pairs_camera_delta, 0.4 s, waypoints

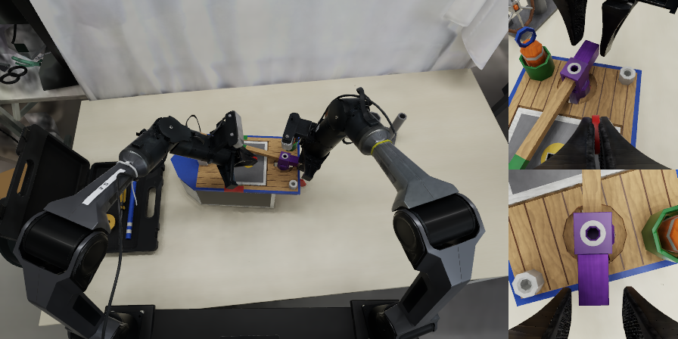R 126 -24 799, -24 38 89, 32 -84 44, 35. L -9 -23 743, 74 18 65, 18 88 -44, 4. Camera 866, -1 -44 -90

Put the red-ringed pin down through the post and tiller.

R: position x=+27 y=+17 z=-29 rotation rx=+7.7 ry=-9.4 rz=+12.5 grip=+1 | L: position x=+32 y=-14 z=+4 rotation rx=+0.1 ry=-0.6 rz=+0.4 grip=-4
